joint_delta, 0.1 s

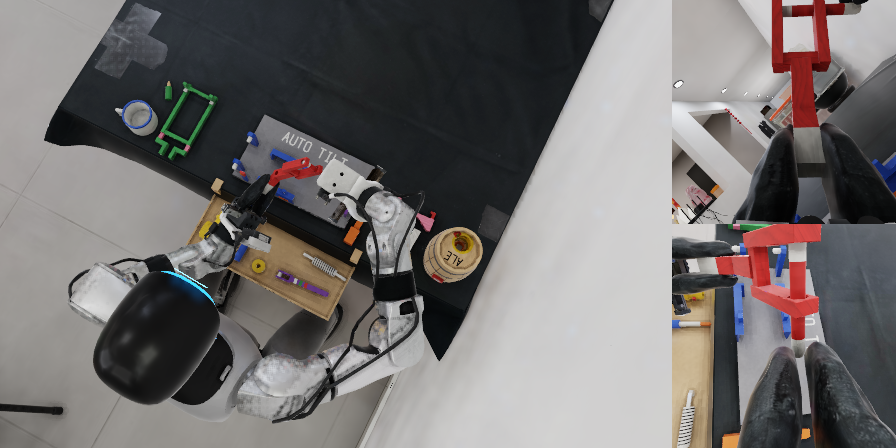R joints -68 -54 44 4 31 31 58, 339 -39 173, 18 73 -66, 98 -8 19, 7. L joints -3 15 -34 3 43 -4 47, 287 59 130, 91 -19 37, 14 -68 -72, 14. Camera 101 -177 1220, 16 9 -98, 49 -87 0

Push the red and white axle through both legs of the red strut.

R497504500515499482512493 L503506500492497504485486
